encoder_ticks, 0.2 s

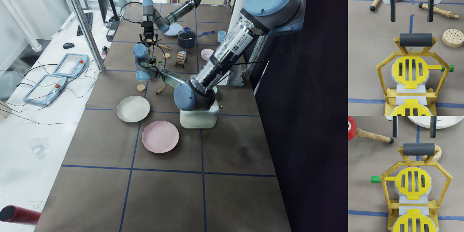R joints 50 -48 64 -29 141 -12, 599 -108 155, -3 61 -79, 100 4 0, 60. L joints -48 -133 -66 -153 -135 3, 589 79 154, 2 -62 -79, -100 -4 1, 60. Camera 371 1121 1008, 1 -57 -82, -100 -4 1
2620,1499,2781,1722,3647,1910,60,1503,531,1301,310,517,2088,60

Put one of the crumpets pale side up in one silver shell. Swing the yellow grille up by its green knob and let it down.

2638,1455,2813,1579,3709,1642,60,1555,563,1152,498,623,1899,60
